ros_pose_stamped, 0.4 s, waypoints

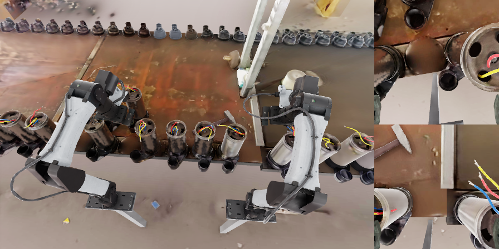R 278 -356 304, 47 0 -88, 1 -100 1, 98. L 261 261 265, 28 -6 -96, -16 -99 1, 98. Camera -182 -42 903, 56 4 -82, 7 -100 0
right_pose: {position: {x: 0.2784, y: -0.3555, z: 0.3035}, orientation: {x: 0.970, y: 0.008, z: 0.241, w: 0.004}}
right_gripper: {position: 0.0982}
left_pose: {position: {x: 0.2606, y: 0.2608, z: 0.2646}, orientation: {x: 0.986, y: -0.080, z: 0.145, w: 0.017}}
left_gripper: {position: 0.0978}

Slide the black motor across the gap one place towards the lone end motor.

right_pose: {position: {x: 0.2783, y: -0.3555, z: 0.3036}, orientation: {x: 0.970, y: 0.008, z: 0.242, w: 0.004}}
left_pose: {position: {x: 0.2493, y: 0.1935, z: 0.2362}, orientation: {x: 0.965, y: -0.211, z: 0.151, w: 0.036}}
left_gripper: {position: 0.0982}
